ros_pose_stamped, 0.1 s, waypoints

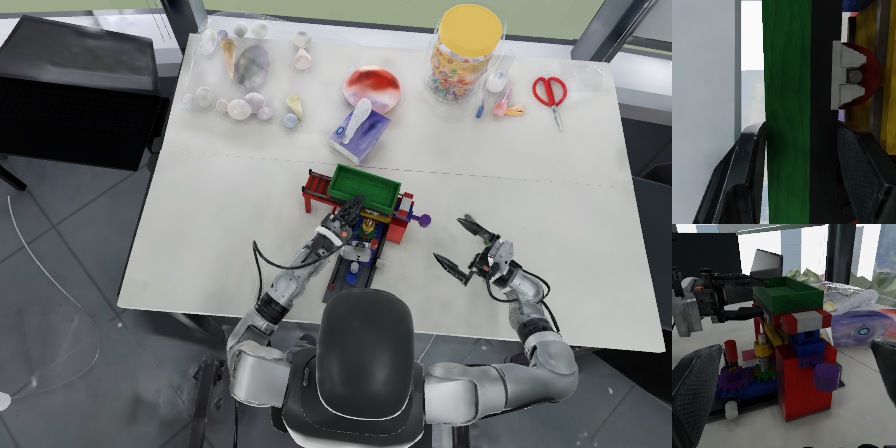R 300 -174 158, 51 85 8, 86 -52 0, 85. L 368 11 144, 83 -55 0, 1 2 -100, 36. Camera -41 37 993, 39 2 -92, 9 -100 2
right_pose: {position: {x: 0.3004, y: -0.1739, z: 0.1584}, orientation: {x: -0.590, y: -0.331, z: -0.640, w: 0.364}}
right_gripper: {position: 0.0851}
left_pose: {position: {x: 0.3681, y: 0.0107, z: 0.1438}, orientation: {x: -0.328, y: 0.626, z: -0.619, w: 0.343}}
left_gripper: {position: 0.0360}

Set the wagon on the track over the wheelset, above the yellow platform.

right_pose: {position: {x: 0.2999, y: -0.1737, z: 0.1581}, orientation: {x: -0.588, y: -0.332, z: -0.642, w: 0.364}}
left_pose: {position: {x: 0.3671, y: 0.0089, z: 0.1430}, orientation: {x: -0.328, y: 0.631, z: -0.615, w: 0.340}}
left_gripper: {position: 0.0223}
